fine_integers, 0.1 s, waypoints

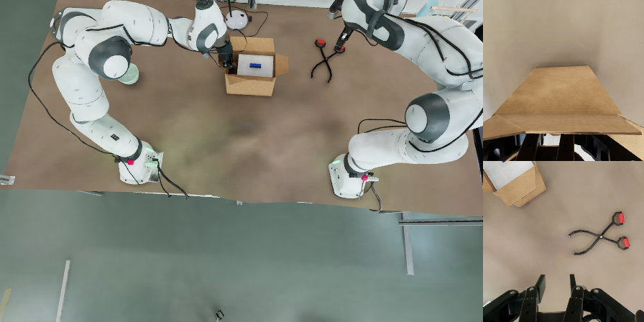R 448 -385 340, 1 0 -100, 87 -49 1, 40. L 448 78 151, -1 -26 -96, 100 -1 -1, 22. Camera -317 -10 1201, 26 1 -97, 6 -100 1
44784,-38547,34032,27019,15875,85,4001,44837,7768,15094,20950,20717,-2892,2224

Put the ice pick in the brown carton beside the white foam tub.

44788,-38548,34022,27026,15892,-56,4048,45534,7629,13905,20958,20878,-2448,82
